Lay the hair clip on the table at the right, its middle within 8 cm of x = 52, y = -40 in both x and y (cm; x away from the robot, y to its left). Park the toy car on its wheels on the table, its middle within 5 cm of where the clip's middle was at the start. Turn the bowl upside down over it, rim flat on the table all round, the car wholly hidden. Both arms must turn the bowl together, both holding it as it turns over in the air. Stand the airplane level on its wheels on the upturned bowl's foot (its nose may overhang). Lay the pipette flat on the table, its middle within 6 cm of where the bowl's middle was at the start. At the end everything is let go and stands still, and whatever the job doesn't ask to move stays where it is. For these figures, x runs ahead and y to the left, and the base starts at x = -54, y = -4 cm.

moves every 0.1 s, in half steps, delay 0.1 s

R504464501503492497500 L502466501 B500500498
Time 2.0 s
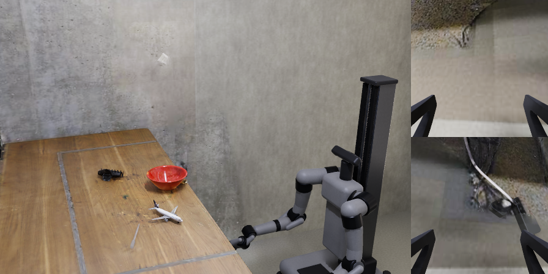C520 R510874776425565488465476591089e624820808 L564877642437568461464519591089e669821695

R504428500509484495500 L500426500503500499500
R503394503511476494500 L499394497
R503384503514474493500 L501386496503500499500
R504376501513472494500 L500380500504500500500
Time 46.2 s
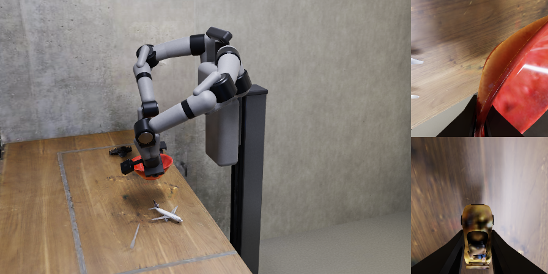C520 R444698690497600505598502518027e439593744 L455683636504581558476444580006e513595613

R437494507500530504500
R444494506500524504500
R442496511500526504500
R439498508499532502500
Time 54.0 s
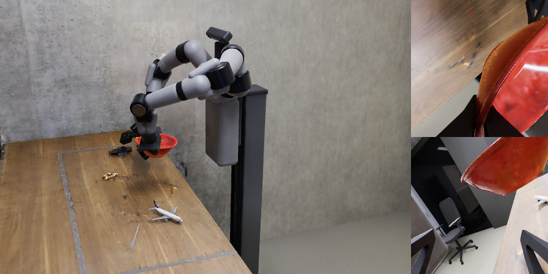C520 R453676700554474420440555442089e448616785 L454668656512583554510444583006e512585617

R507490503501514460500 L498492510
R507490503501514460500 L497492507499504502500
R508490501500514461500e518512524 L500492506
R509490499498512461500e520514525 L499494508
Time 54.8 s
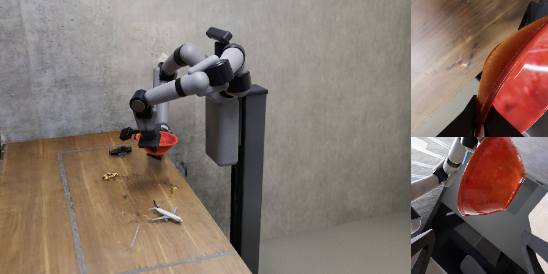C520 R454672699516452414467580450089e454620792 L453667658512584553514445583006e511583618

R503488488497508471500 L502496507
R502486484498504484500e509508510 L502496507
R501488481499502491500e507508509 L502498505
R501494486501502492500 L502498505500502500500
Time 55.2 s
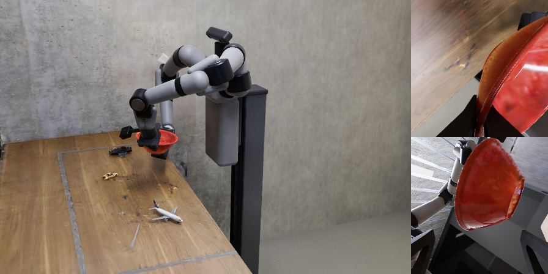C520 R455670697505448415477582448089e455622793 L453666659512584553514445582006e511583618

R503494488503502493500 L503498503
R499494487503502493500 L503498503
R499494487500502494500 Le498488506
R500494485500502494500 L501498503e497488507
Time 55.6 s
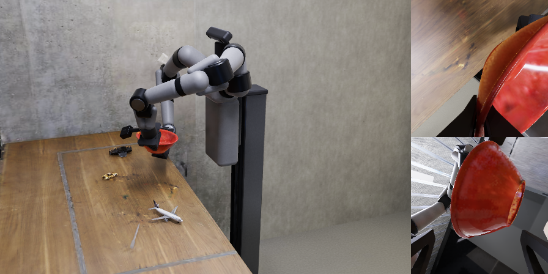C520 R455669694502448415480583448089e455623793 L453666659513584553515445582006e511583618

R500496489 L497496503
R500498494 L494496500
hold
hold
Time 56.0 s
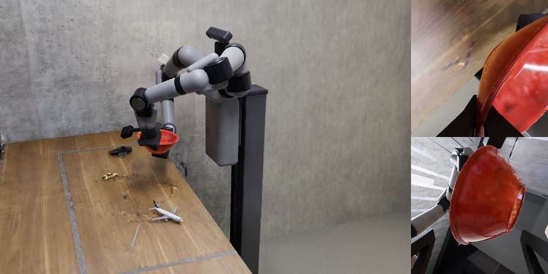C520 R455668694500448415481584448089e455623793 L453666660513584553515446582006e511582619

hold
hold
hold
hold
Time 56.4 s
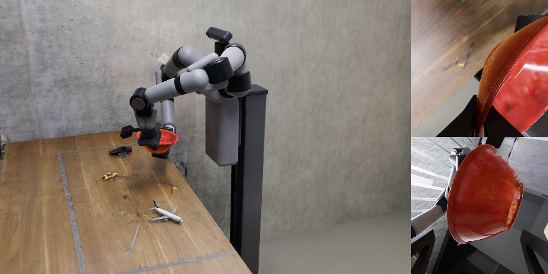C520 R455668693500448414481584449089e455623793 L453666660513584553515445582006e511582619

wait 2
R498484478501500496500 L500498500500502500490
R494470455501500492500
R498466456498498495500
R497474469
